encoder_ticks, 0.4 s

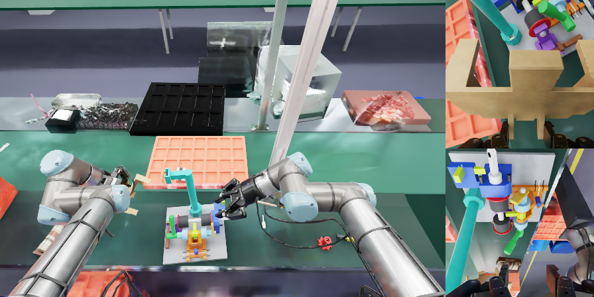R joints 92 -102 122 -98 -39 -102, 334 47 257, -15 77 -62, -98 -17 3, 50. L joints 97 -102 127 -131 -108 -68, 419 407 190, 29 -27 -92, -90 25 -36, 44. Camera -59 10 974, 68 4 -73, 5 -100 0
3096,887,3434,928,1603,883,50,3152,885,3499,560,823,1276,44

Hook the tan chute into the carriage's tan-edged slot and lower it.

3107,882,3433,917,1611,897,50,3135,846,3522,581,793,1237,4
